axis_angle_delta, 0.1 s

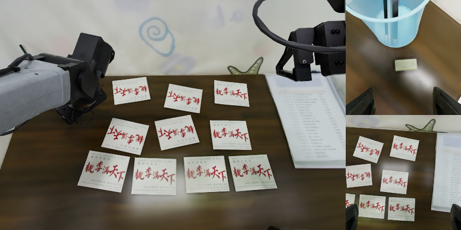R 275 -267 301, 46 2 -89, 2 -100 -1, 98. L 385 180 73, 41 36 -84, 65 -76 -1, 61. Camera 59 -3 554, 49 -10 -87, -11 -99 5

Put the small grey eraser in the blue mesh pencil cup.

left position: 1.2 0.5 -1.7; rotation: 0.13 -0.51 0.85 4.4; gripper: 6.0
